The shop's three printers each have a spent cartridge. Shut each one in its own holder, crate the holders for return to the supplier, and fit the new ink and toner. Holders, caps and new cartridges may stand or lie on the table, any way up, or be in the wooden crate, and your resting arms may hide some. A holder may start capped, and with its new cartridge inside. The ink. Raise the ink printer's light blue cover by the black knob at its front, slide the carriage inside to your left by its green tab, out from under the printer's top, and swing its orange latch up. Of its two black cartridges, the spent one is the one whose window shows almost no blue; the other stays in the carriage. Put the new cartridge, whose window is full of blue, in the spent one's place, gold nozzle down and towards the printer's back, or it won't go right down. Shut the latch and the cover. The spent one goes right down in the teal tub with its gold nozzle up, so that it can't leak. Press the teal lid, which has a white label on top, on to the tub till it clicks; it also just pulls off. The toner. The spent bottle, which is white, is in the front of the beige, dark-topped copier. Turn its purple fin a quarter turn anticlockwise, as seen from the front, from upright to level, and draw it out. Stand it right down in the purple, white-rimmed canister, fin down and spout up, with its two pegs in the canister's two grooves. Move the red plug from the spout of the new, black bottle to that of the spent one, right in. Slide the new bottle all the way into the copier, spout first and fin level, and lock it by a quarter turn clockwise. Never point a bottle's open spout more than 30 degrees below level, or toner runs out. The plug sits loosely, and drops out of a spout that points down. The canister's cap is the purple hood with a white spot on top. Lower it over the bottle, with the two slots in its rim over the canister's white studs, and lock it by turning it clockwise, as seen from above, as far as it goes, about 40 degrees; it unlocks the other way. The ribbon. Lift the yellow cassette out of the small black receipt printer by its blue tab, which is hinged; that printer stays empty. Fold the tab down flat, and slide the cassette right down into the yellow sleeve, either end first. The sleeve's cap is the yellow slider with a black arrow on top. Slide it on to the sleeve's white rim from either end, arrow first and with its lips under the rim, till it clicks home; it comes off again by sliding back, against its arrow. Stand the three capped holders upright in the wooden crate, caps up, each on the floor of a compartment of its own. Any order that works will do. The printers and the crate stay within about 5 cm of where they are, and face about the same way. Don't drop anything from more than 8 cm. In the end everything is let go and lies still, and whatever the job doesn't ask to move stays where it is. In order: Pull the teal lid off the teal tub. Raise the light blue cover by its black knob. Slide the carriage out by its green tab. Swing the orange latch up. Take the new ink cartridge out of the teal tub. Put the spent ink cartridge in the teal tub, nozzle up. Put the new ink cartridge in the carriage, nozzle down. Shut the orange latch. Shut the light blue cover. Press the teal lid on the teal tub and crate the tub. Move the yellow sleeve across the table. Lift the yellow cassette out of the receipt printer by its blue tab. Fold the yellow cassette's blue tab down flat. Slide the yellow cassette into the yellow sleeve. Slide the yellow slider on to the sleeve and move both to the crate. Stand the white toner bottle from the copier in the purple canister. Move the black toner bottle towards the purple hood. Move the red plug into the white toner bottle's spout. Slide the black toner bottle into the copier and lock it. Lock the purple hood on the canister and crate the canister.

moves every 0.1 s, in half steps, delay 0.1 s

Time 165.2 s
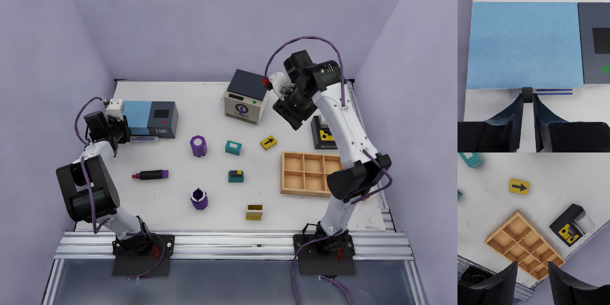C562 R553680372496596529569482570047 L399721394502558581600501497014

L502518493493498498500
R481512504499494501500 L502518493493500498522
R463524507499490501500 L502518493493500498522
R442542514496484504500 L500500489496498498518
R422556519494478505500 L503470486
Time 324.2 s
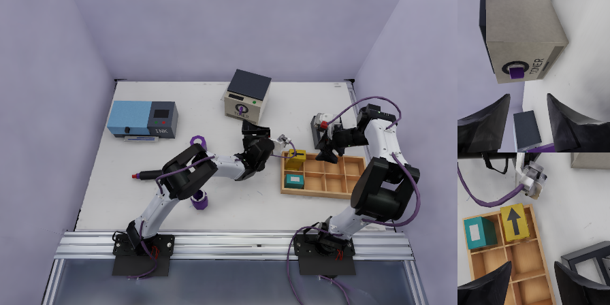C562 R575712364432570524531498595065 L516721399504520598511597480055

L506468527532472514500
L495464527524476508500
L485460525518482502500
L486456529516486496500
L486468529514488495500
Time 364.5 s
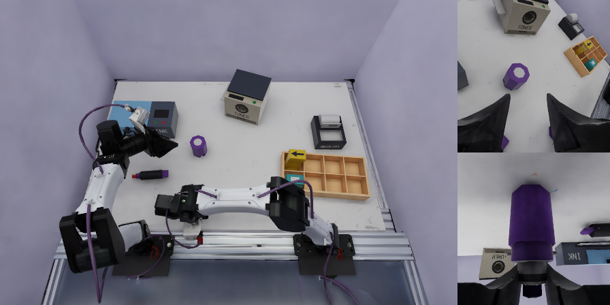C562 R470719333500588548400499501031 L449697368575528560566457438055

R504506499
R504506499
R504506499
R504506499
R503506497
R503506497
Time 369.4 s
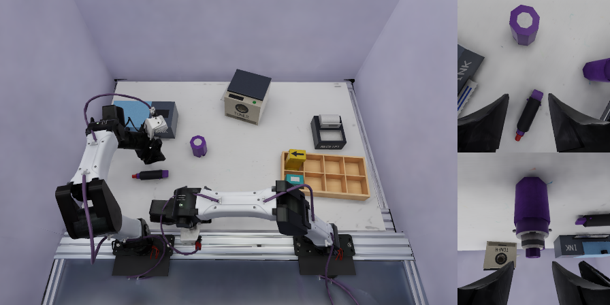C562 R470710328500588548400499502058 L438709363563572529548494412059

L473548454487540548500
L472546455487540548500
L470544459487540548500
L467546462487540548500
L466548464487538548500
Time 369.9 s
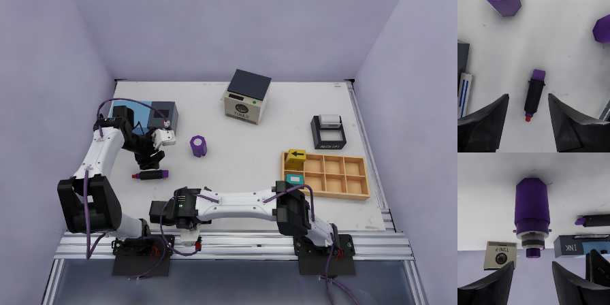C562 R470710327500588548400499502058 L434716358546587516528503404059

L470552465488532539500
L476556465488524531500
L481560465485516522500
L487558468485512517500
L491550476490510512500
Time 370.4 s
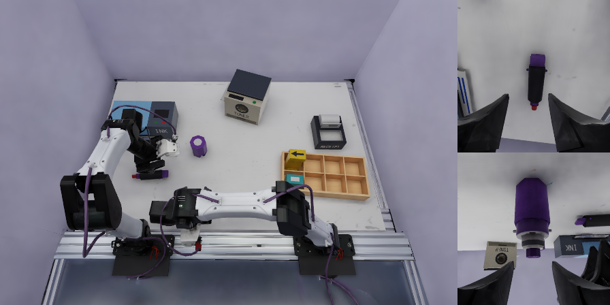C562 R470710327500588548400499502058 L429721356530595509512506401059

L495544477490510510500
L496542476490508510500
L498542474488508508500
L499544473488508508500
L499538473487508507500
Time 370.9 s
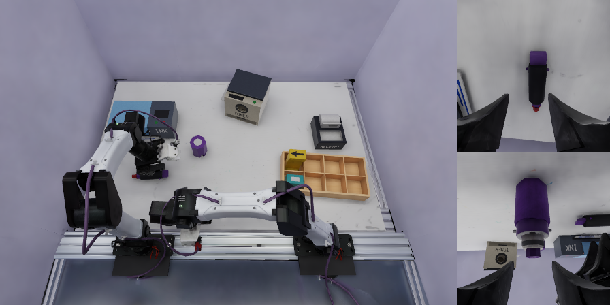C562 R470710327500588548400499502058 L427725356526596509509507401059

L501532475489506505500
L504526475487504504500
L502524473489504502500
L504524472486504502500
L504524472486504502500
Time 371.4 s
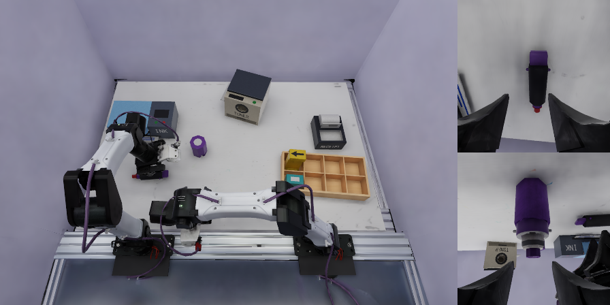C562 R470710327500588548400499502058 L427727357525597509507507401059

L504522472489504502500
L502514479490502501500
L500506486
L500498497
hold
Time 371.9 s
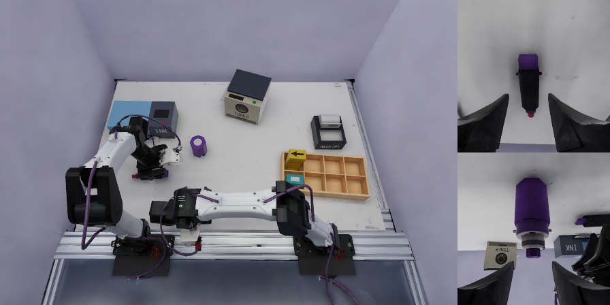C562 R470710327500588548400499502058 L427730353524597503506502400059

hold
L500504500
L497510500
L497514500500498500500
L496520498
L494522497500496500500
L494522503
L494522505504494499500
L493522507504494499500
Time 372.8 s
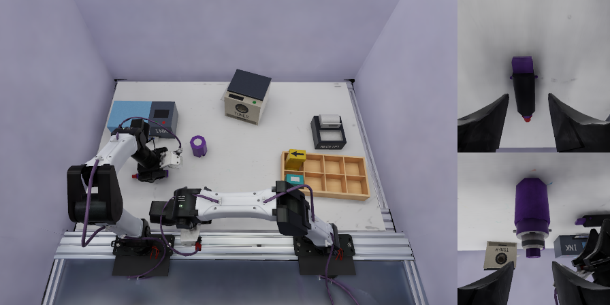C562 R470710327500588548400499502058 L427733352524597501506499400059

L494522505504494499500
L494522508504494499500
L494522508504494499500
L493522507504494499500
L493516507504494499500
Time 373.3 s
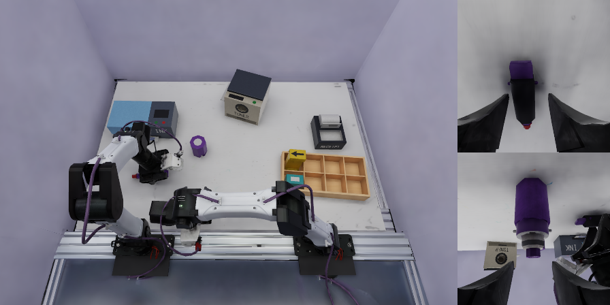C562 R470710327500588548400499501058 L427736352524597501506500400059

L494510508504494499500
L494504508504494499500
L496504507503494500500
L496504504
L496504504
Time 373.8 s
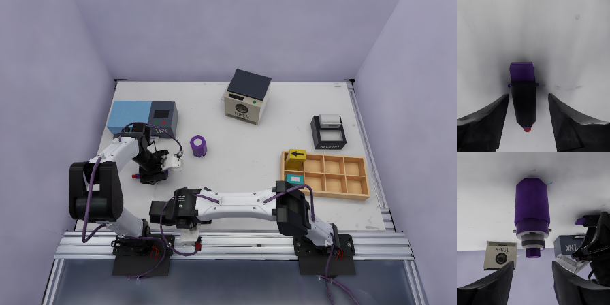C562 R470710327500588548400499501058 L427738352524597502506501400059

L496504504
L496502501
hold
hold
hold
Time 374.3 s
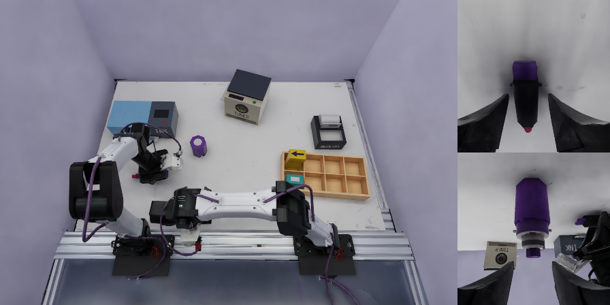C562 R470710327500588548400499501058 L427738353524597503508501400059

hold
L500500500500500500460
L500500500500502500460
L500498500500502500460
L500498500500502500469
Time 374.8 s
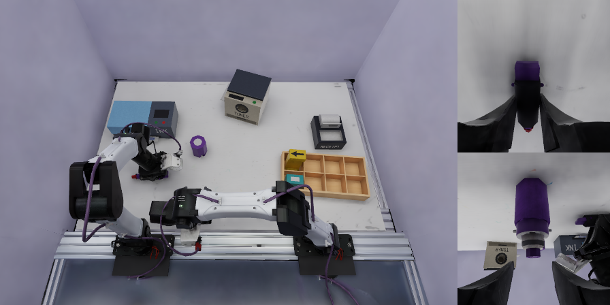C562 R470710327500588548400499501058 L427738353524597503509501400032

L501500499500502500469
L501500499500500500469
L501480499
L501460499
L511438506
L521416516503496500490
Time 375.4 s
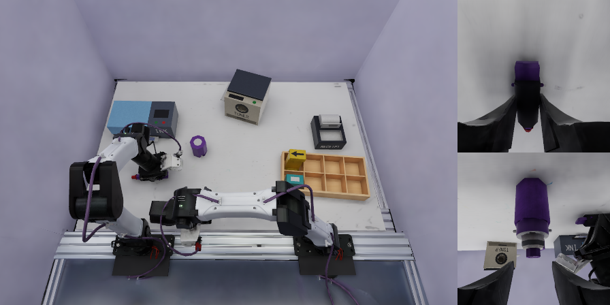C562 R470710327500588548400499501058 L427738352524597502509500400032

L546422537506486500490
L567442539504478499490
L574464535500474500490
L559478527499474501490
L544494527499474501490
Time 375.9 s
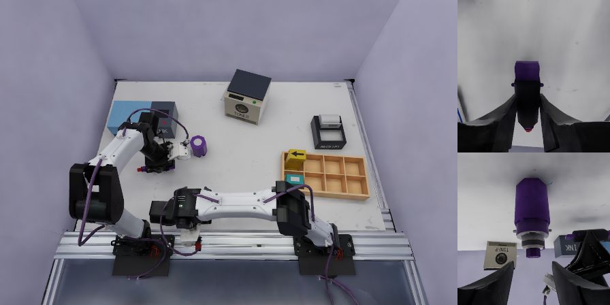C562 R470710327500588548400499501058 L436728357524597505515502401032

L536500527501478501490
L534502531506482500490
L534500536508486500490
L531496539510488499490
L529494539510490499490
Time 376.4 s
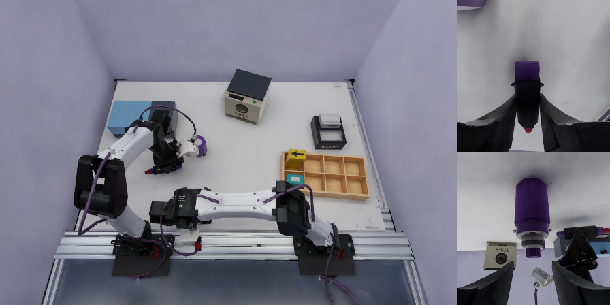C562 R470710327500588548400499501058 L441731357522598503526497403032

L527494538511490498490
L527492538511492498490
L529492536511492498490
L524492535510496499490
L520490533510496499490
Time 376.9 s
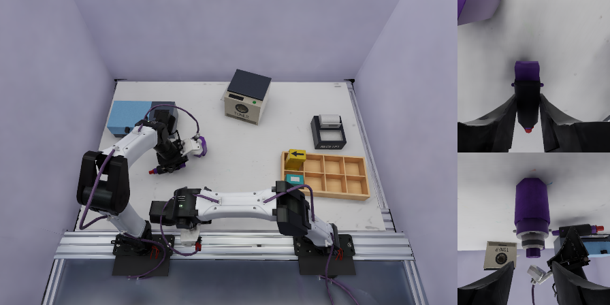C562 R470710327500588548400499501058 L444733359522598504531497405032

L516486532511498498490
L515484530511500498490
L513484529511500498490
L515484527510500499490
L512486524510500499490
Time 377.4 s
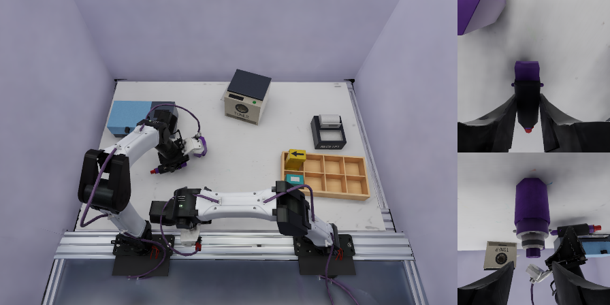C562 R470710327500588548400499501058 L445733360522597506532498405032

L511490517507502499490
L504496507
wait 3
L497510500
L497520500500498500490
L497520500
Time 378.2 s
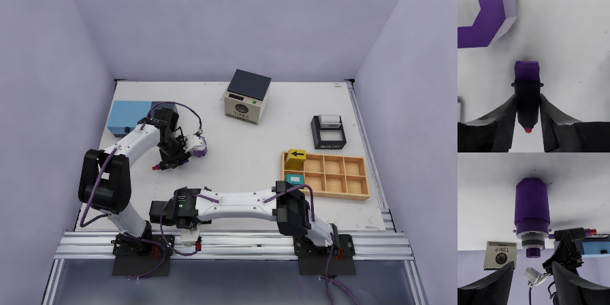C562 R470710327500588548400499501058 L446731363522597510532502405032

L494526497
L492530491
L490534487
L489534483493498501490
L489534483493498501490
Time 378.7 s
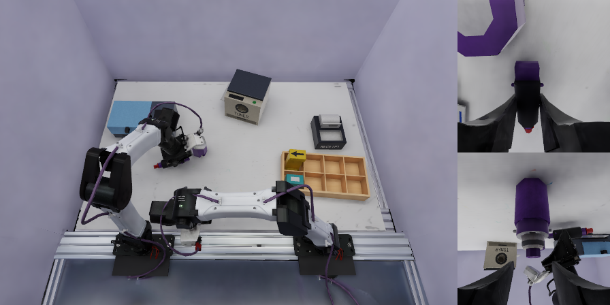C562 R470710327500588548400499501058 L447733365523597512532504405032

L489534483493498501490
L489534483493498501490
L489532480493498501528
L489526480494498503528
L489520480494498503527
